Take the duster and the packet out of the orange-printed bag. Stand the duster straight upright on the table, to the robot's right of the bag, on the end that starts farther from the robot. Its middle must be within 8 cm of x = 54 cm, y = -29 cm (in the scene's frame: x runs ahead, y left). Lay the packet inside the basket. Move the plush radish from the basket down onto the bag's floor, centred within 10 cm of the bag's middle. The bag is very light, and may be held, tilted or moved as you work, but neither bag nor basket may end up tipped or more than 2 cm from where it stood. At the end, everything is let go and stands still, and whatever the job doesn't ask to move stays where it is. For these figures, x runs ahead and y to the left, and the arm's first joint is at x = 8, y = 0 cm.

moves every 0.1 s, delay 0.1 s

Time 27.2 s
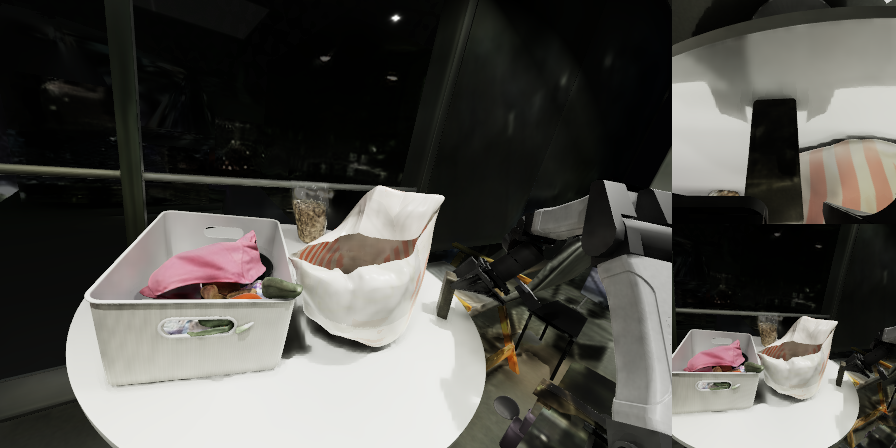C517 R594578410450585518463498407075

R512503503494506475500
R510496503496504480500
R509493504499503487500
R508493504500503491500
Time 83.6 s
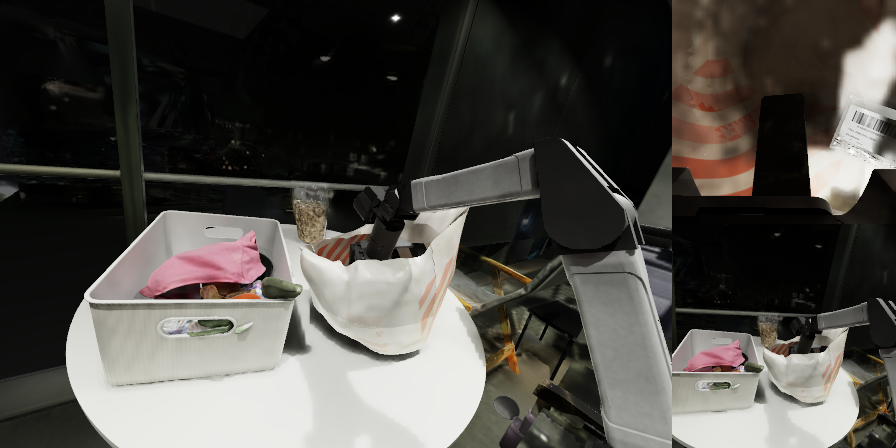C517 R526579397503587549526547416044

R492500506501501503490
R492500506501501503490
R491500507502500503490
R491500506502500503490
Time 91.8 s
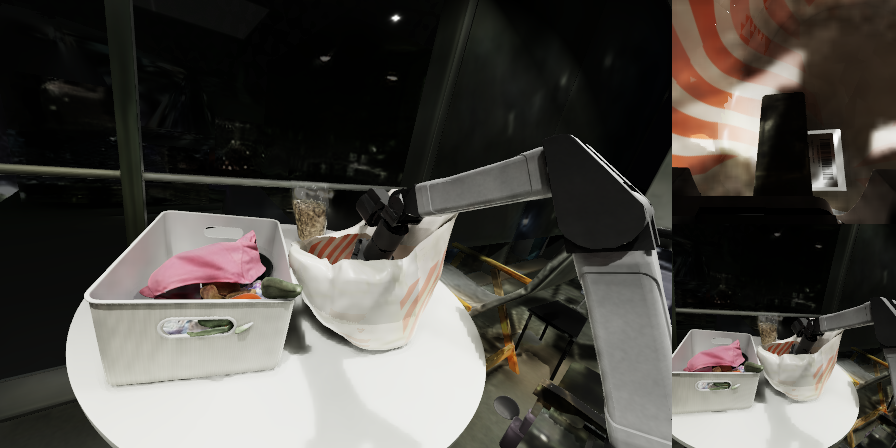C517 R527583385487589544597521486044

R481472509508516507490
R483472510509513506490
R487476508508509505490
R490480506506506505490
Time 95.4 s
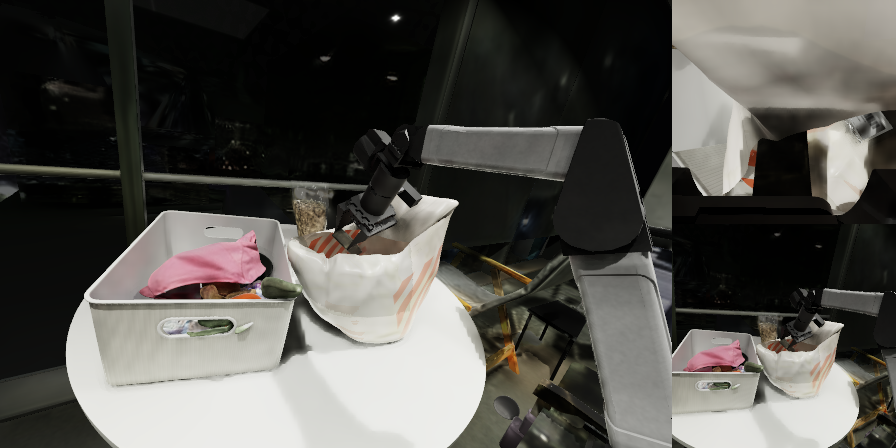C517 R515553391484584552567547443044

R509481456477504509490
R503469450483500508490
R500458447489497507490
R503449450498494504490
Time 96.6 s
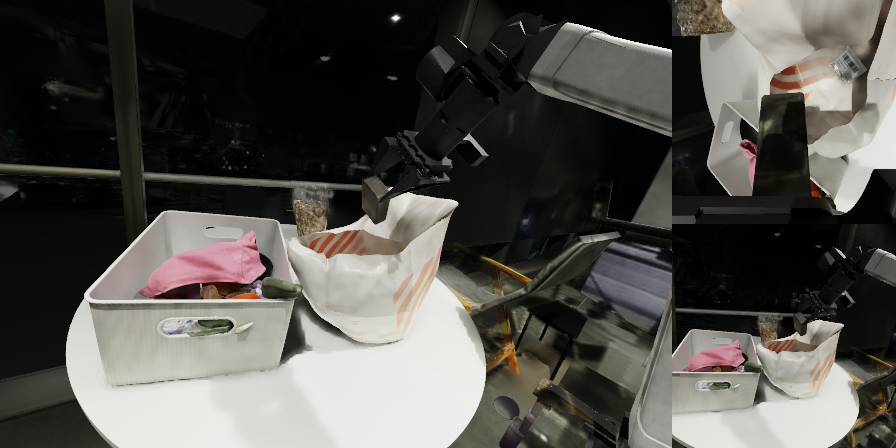C517 R522518366466580549555559442044

R506517488490499497490
R505515489491499497490
R505515489491499497490
R504514491492500497490
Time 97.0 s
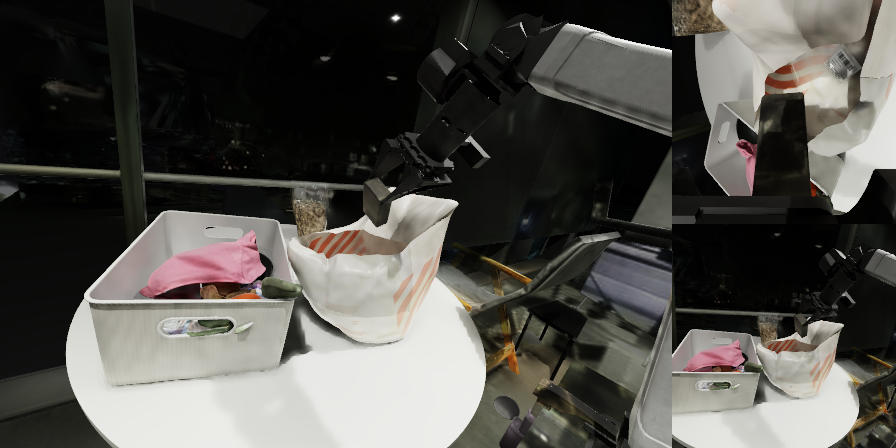C517 R523519365467582547555557440044

R503511494494500498490
R501508497497500499490
R500505500
R499502501
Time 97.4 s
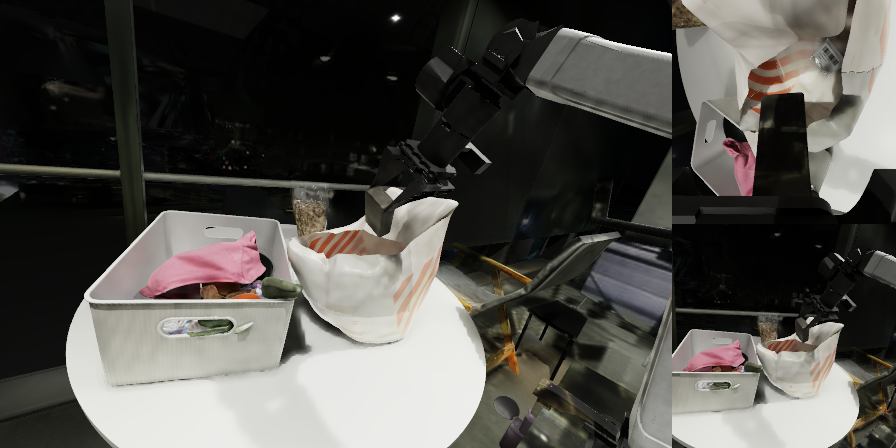C517 R524522362468585542557552437044

R499497502
R499497502
R499497502
R499497502
R499497502
R499497502
R499497502
R499497502
R499497502
R501489498500501506490
R503480495499502511490
R513470484491508520490
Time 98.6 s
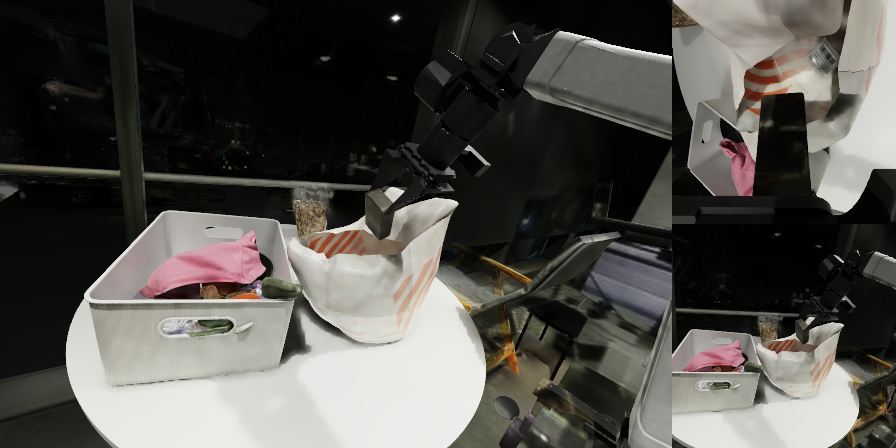C517 R524522362468585541556552435044

R522463472483513527490
R531471465472519529490
R535483462463522528490
R538508469460521521490
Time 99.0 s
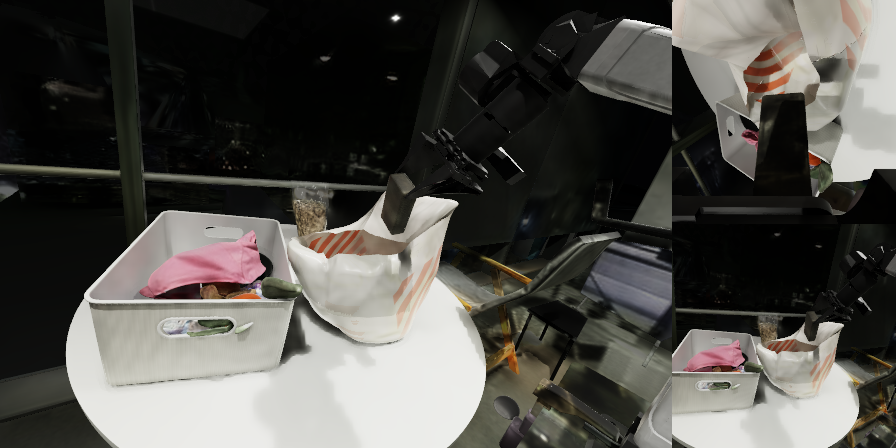C517 R533513359454581537531553421044

R539526477459520516490
R543540492466518509490
R547545503474517504490
R549546513482514500490
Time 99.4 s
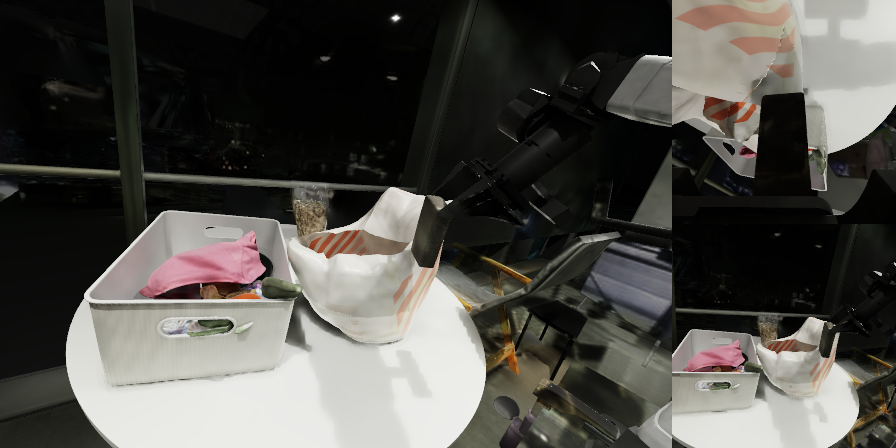C517 R549522358449584520501525403044

R550547519486512497490
R549549527489509495490
R549554534489507493490
R548557540489506493490
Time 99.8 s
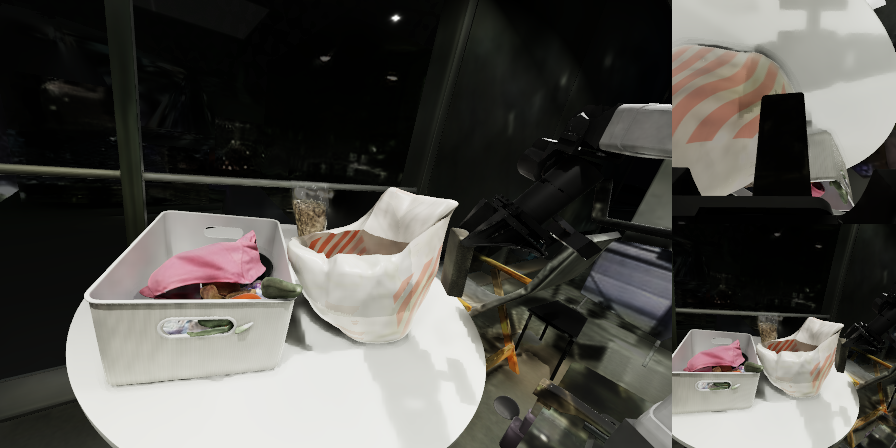C517 R567535365454587516483509402044

R549556544491505492490
R548551548492504493490
R546545553495502494490
R540538560499500498490
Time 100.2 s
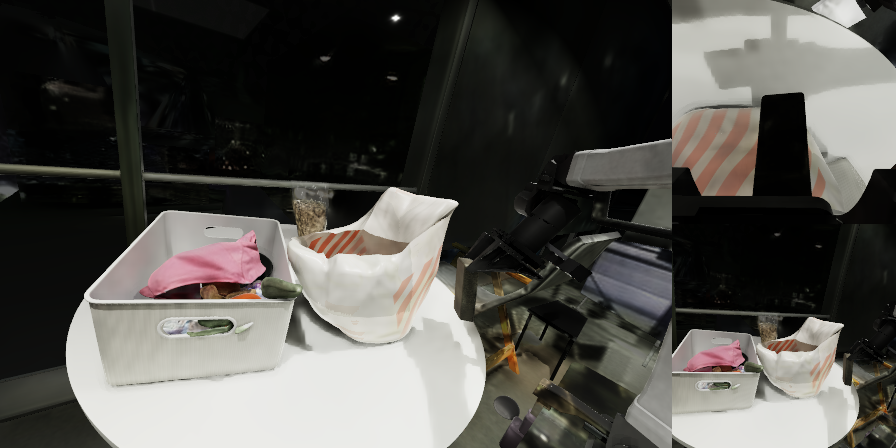C517 R582553378458591507473495404044

R534535563500499501490
R528532564503498505490
R522529563505498508490
R515523552506498511490
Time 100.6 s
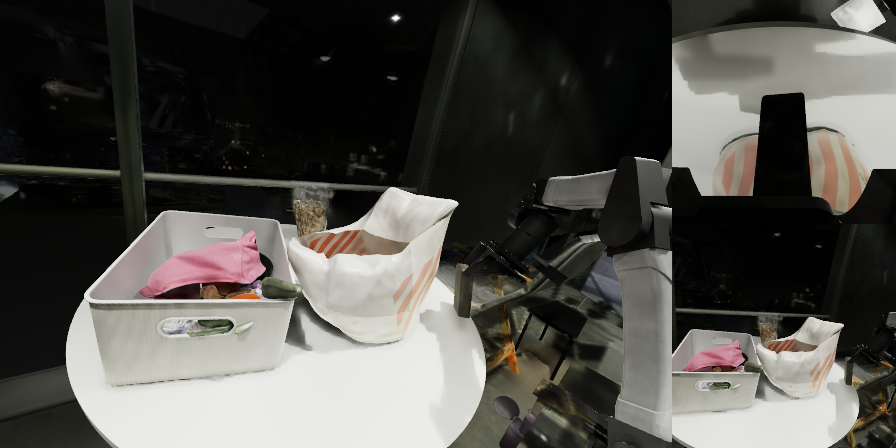C517 R594564401458590509470496405044

R511518543507499511490
R506513529505499510490
R505509523505499509490
R501511514503498506490
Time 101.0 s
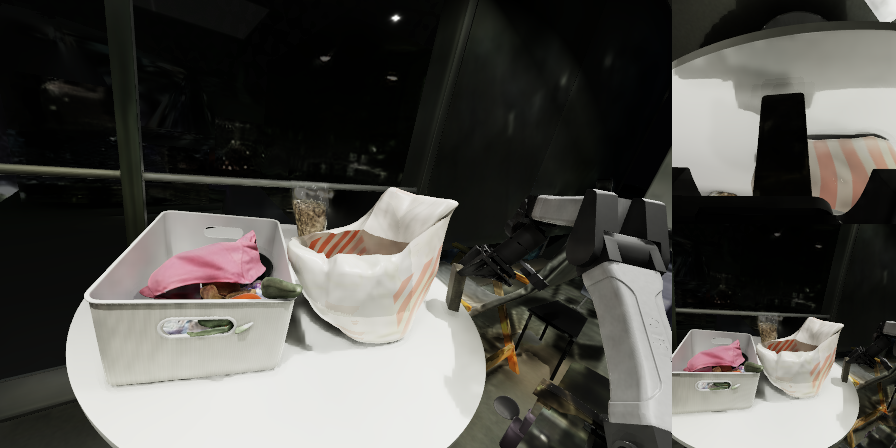C517 R599570415451586517469501405044

R499516507501498504490
R497519501499498503490
R496521500499498503490
R496521499498498503490
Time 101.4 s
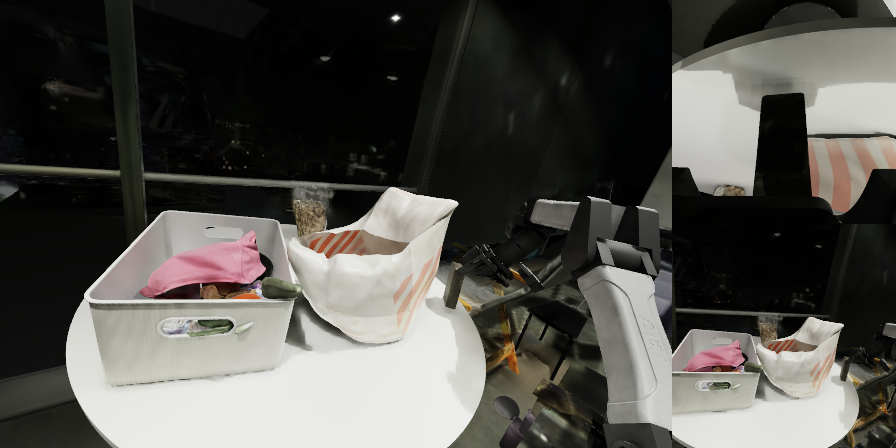C517 R600572418449584519468502405044

R496517499498498502490
R497513500
R497512500499498502490
R497513499499498502490
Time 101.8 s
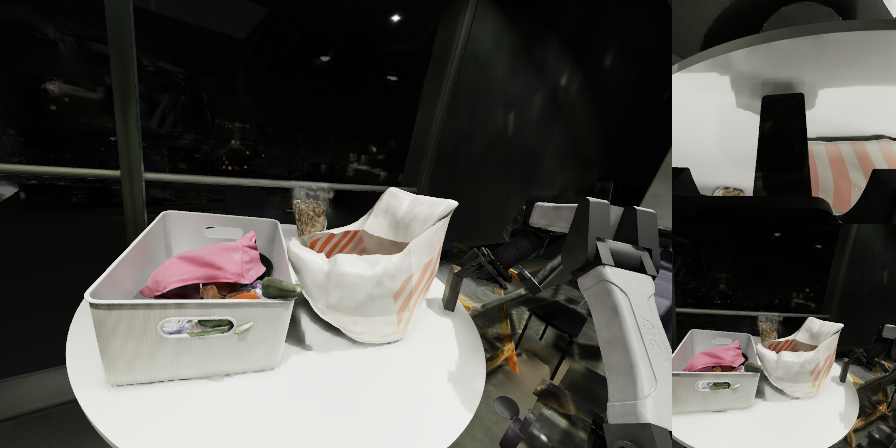C517 R600573418449584519468502405044

R497513499499498502490
R497512499
R498510499
R498506499
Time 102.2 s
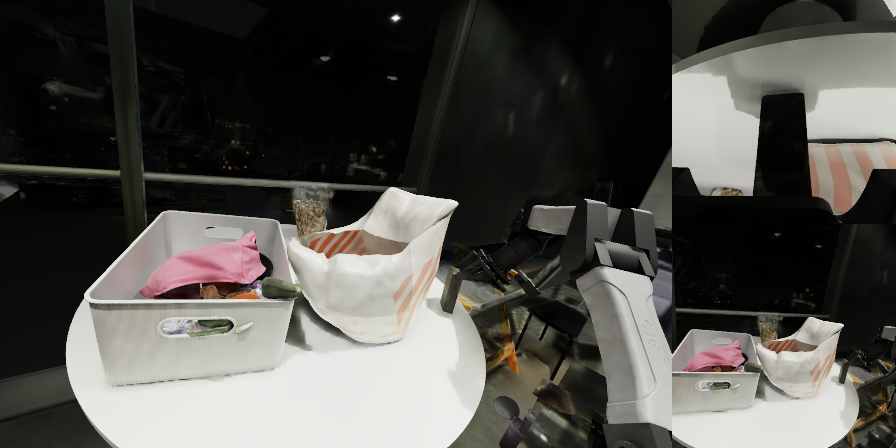C517 R599575418447583518469501405044

hold
hold
hold
hold
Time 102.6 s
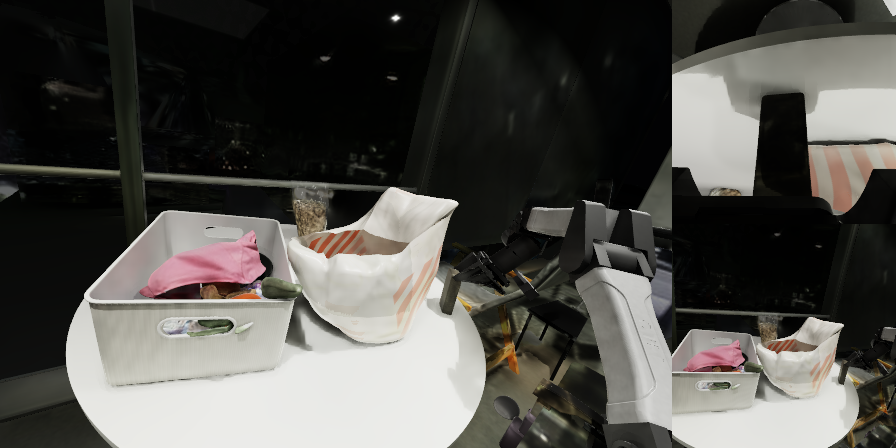C517 R599576418447583518470501405044

R500501499499500499529
R500501499499500499529
R501501499499500499528
R501500499499500499508
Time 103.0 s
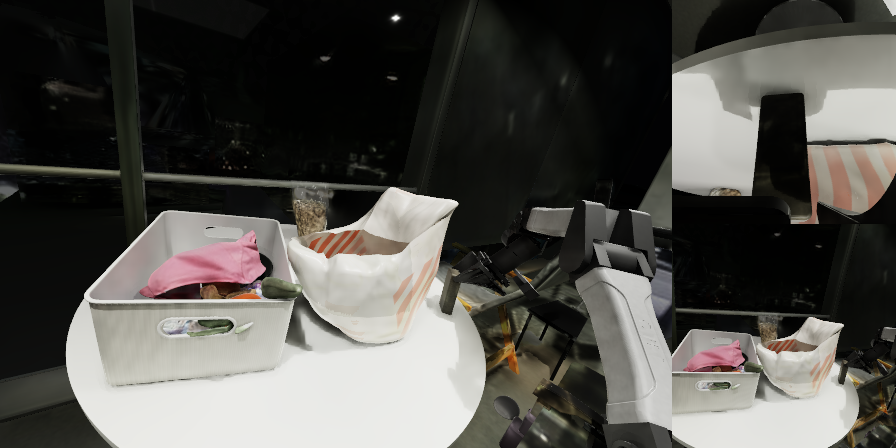C517 R599576418446583518470501405069

hold
hold
hold
hold
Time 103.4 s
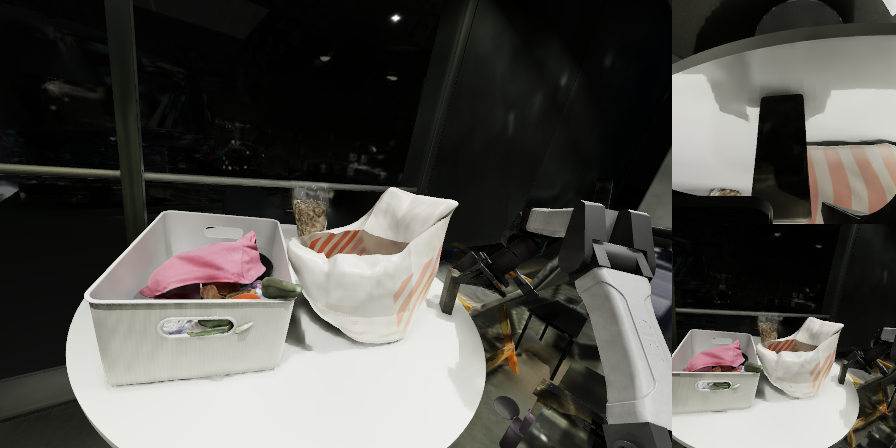C517 R599577418446583517470500405072

hold
R506491497
R511483494499500498500
R514479492500500491500
R517479489501500484500
R514478479501499477500
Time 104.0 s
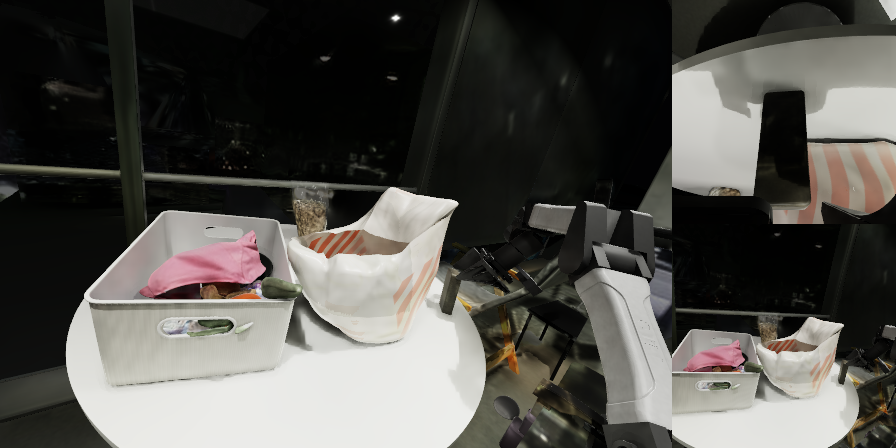C517 R601574418449584517471501404072

R510467472503498471500
R499455460506494469500
R488449457510489468500
R476452448510485472494
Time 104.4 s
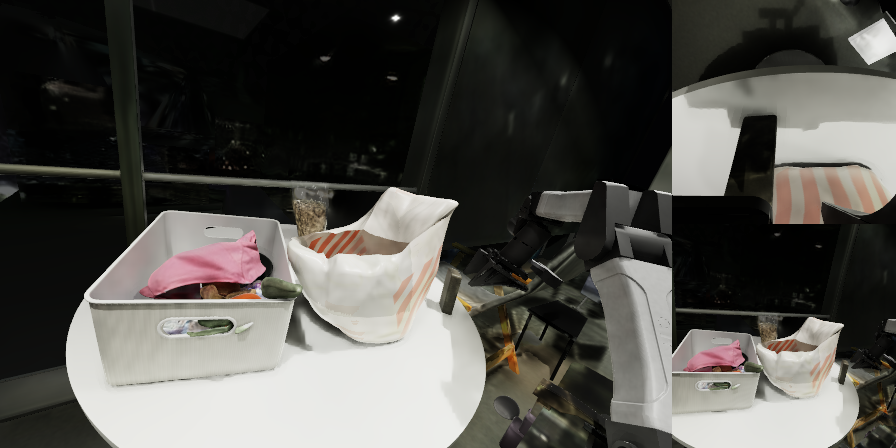C517 R602571406469595510475502403072

R472459443508483476494
R472466440507482480492
R473468439506482483500
R470468441507480485489
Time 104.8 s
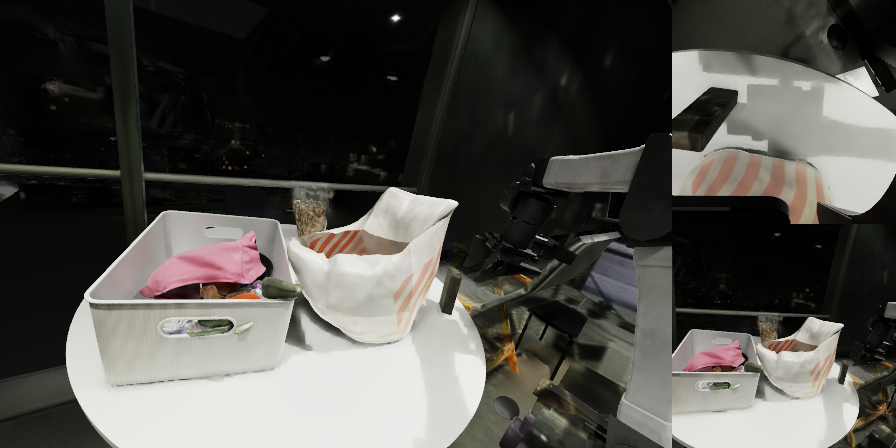C517 R591559387488599509495509401060

R466466443508479486500
R459466451510477487488
R456467458512475488500
R454470471514474489490
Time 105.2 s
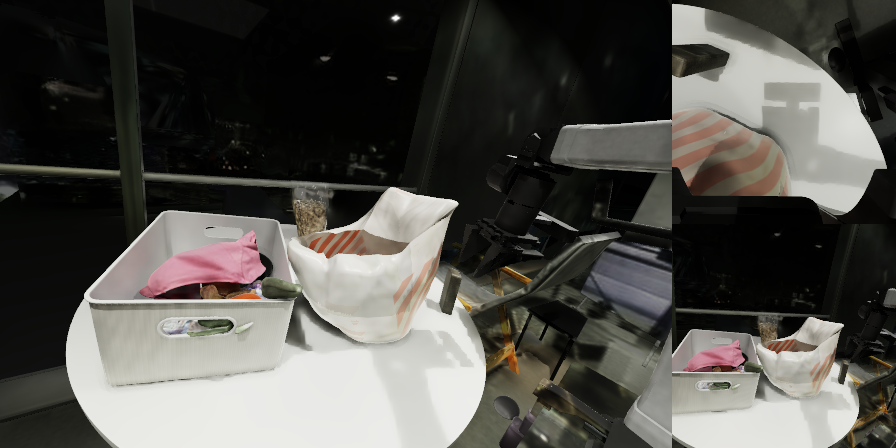C517 R577549372497599516522517404045

R454472479515474489500
R453473491516473489490
R452470502519471490500
R452472515521471489491
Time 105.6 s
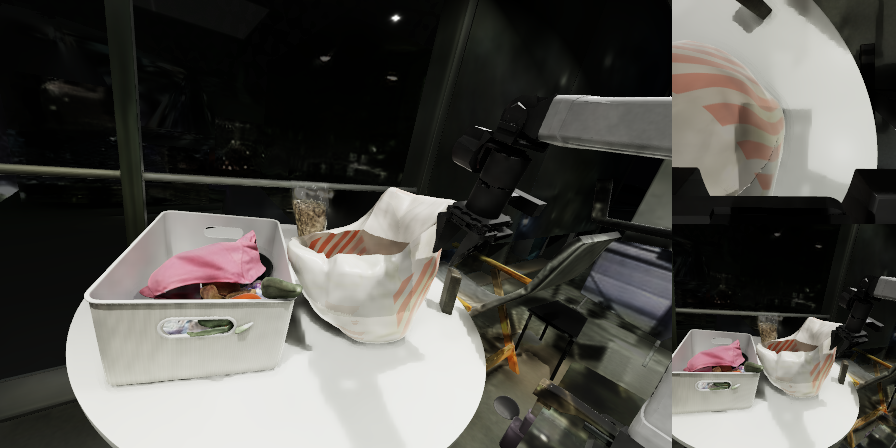C517 R558543365499596528553524419034

R453481524520471487500
R452490534521471484492
R451492540522471483500
R454495541521472483500
